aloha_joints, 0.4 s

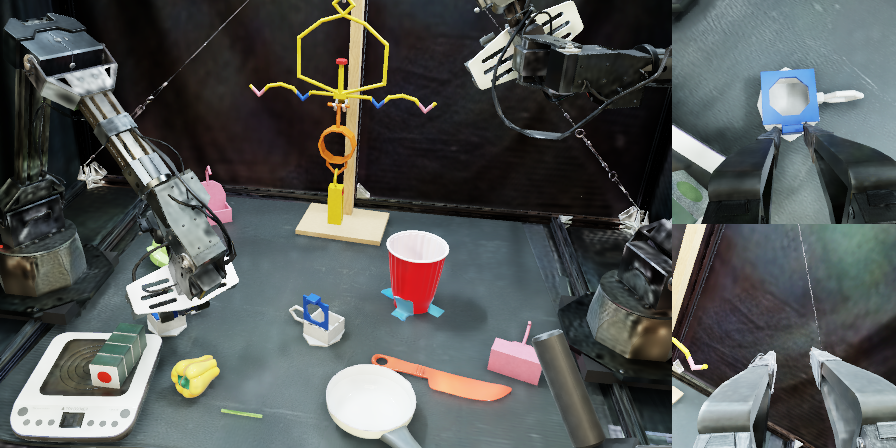R joints 20 -29 30 -89 97 60, 139 -223 437, 97 24 -1, 21 -82 53, 25. L joints -27 20 22 13 85 -165, -72 220 44, 49 43 -76, 66 -75 0, 15. Camera -808 -98 618, 88 9 -47, 12 -99 4
[-0.477, 0.356, 0.383, 0.233, 1.490, -2.885, 0.24, 0.352, -0.510, 0.518, -1.557, 1.698, 1.044, 0.40]

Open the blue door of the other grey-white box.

[-0.331, 0.160, 0.477, 0.196, 1.275, -2.728, 0.00, 0.352, -0.510, 0.518, -1.557, 1.698, 1.044, 0.40]
